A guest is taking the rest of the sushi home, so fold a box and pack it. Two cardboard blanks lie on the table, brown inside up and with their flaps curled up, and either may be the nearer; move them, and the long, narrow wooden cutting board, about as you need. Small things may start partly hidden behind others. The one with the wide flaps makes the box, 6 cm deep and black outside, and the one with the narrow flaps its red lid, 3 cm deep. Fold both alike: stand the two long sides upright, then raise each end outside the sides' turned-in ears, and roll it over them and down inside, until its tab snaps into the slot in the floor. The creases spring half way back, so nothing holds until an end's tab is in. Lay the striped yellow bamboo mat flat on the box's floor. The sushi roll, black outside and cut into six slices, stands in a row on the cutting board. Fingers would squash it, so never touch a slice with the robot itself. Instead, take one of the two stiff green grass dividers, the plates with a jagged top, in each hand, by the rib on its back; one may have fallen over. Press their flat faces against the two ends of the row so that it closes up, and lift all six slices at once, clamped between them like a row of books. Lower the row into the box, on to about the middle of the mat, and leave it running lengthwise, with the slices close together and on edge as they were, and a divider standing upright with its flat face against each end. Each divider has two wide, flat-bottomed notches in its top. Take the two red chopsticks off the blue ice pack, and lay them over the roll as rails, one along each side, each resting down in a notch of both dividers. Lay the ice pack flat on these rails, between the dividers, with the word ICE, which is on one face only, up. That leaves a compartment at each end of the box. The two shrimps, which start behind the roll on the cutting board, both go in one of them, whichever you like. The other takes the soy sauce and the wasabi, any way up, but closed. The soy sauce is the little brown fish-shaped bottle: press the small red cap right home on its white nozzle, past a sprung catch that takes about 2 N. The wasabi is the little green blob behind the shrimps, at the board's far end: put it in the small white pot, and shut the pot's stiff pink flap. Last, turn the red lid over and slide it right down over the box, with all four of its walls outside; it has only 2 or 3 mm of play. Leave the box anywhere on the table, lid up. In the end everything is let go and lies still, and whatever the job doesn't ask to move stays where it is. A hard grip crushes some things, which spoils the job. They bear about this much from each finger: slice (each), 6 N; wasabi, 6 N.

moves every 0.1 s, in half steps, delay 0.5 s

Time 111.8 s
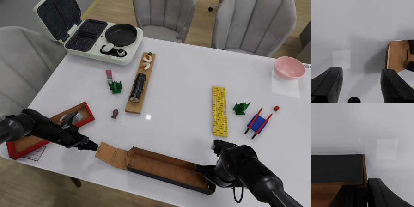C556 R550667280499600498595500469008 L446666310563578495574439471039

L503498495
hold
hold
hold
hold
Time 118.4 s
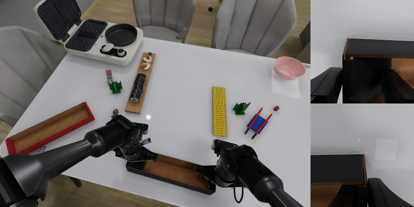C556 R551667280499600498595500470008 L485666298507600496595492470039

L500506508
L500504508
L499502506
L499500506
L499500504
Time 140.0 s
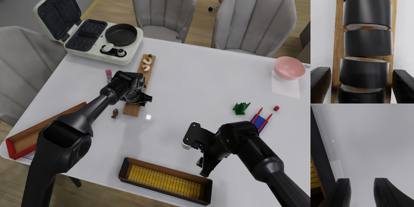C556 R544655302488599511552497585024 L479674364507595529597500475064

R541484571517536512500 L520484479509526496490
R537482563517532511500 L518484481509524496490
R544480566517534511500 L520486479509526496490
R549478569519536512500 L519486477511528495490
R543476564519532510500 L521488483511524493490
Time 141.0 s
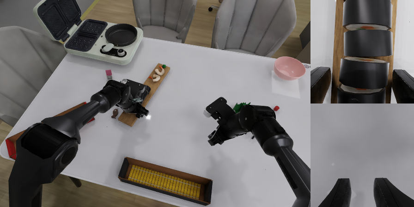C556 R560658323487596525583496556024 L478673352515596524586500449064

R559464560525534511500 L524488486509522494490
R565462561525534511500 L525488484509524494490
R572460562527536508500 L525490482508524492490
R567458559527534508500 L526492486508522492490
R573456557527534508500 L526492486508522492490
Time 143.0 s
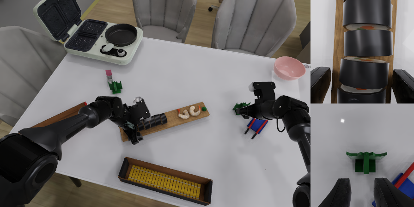C556 R592660345497587550600503502024 L484671330530595509525501403064

L564506467493532495490
L558510466493530495490
L554510465493528495490
L541508472493518495490
L537508475491514496490
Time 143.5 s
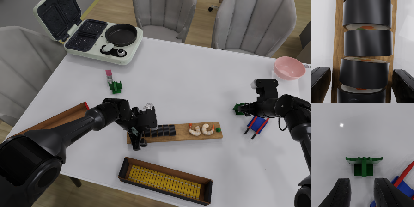C556 R592658346497585552600502501024 L491671325532595502500502400064

L537508475491514496490
L532508478491510496490
L530508477493510495490
L528510477491508498490
L526514478491506498490
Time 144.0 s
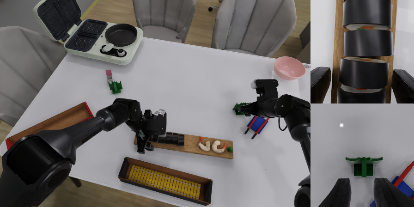C556 R592658346497585552600502501024 L498671321531595496480503402064

L526516478492506500490
L522518481492504500490
L520520481492502500490
L517520484492500500490
L517518484492498500490
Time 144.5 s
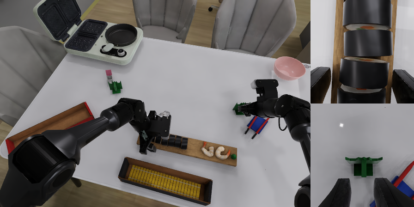C556 R592658346497585552600502501024 L501671320530595494473502404064

L517516486494498499490
L517512486493498497490
L517510486493496497490
L515510486493496497490
L515510486493496497490
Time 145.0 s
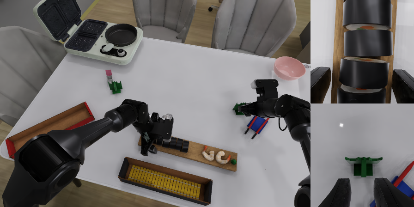C556 R592658346497585552600502501024 L502673319528596493469502405064

L515512486493498497490
L514510489493498497490
L510508491495498497490
L505504495
hold
hold
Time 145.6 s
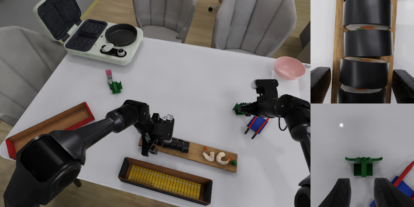C556 R592658346497585552600502501024 L502673319527596493470501405064

hold
L500500500500500500520
L500500498500500500520
L500500498500500500516
L496502499
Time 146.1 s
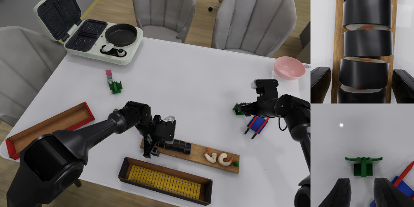C556 R592658346497585552600502501024 L504675318528595491470500405064

L493506497
L493506497
L495506497
L458476505
L425444513
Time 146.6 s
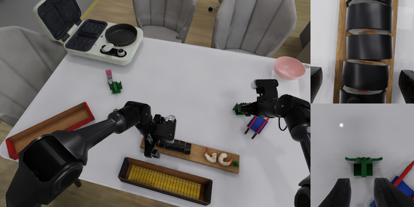C556 R592658346497585552600502501024 L505674318530595491471500404082

L396422520497498495500
L383416525493498487500
L395440536492476492500
L416462544490458500500
L439486549490442509500
L452498552491436514500
L458502557493432516500
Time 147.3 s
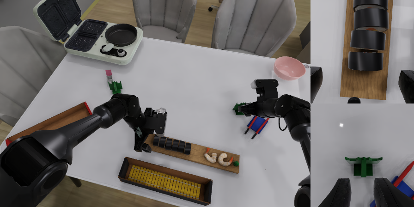C556 R592658346498585552600502501024 L494664321532595493472502404082

L457506561495430515500
L453512562499430513500
L453512564502430510500
L454510570506430507500
L455506574510428506500
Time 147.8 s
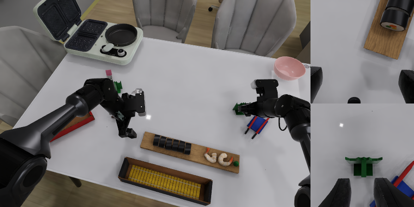C556 R592658346498585552600502501024 L481656330531595501502500400082

L456504576511428504500
L454502576515430503500
L454502576518430500500
L454500576520432499500
L454498578524432497500
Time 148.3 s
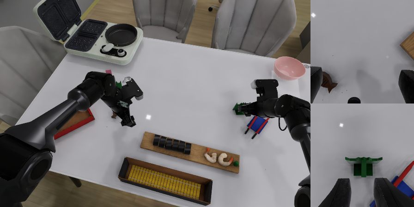C556 R592658346498585552600502501024 L474657340520597512547501412082

L454496578525434494500
L457494580529434491500
L457492580530436489500
L460490577530440487500
L462488574532444487500
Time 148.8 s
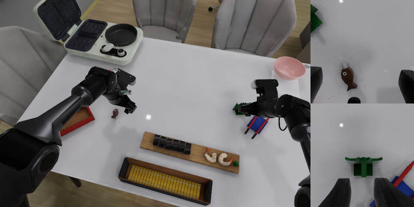C556 R592658346498585552600502501024 L468658352509596526582507444082

L466486567530454489500
L469484560527462492500
L474482549523474495500
L478482540520484499500
L483480533517492502500
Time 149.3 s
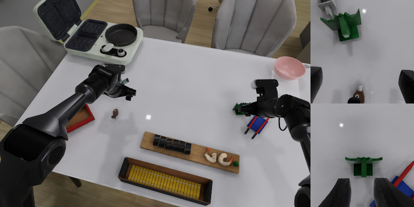C556 R592658346498585552600502501024 L463659363501592540599505487082

L486482528513498505500
L487482525512502506500
L487482524512502506500
L486482522512502506500
L490484519509502504500
